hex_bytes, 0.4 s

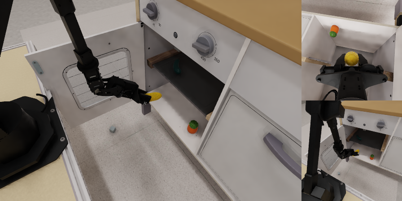R -17 428 378, 75 59 29, -50 22 84, 28. Camera 742, 0 76 65, 100 0 0

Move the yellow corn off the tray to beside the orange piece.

95B8009FB7AE7EC89E999
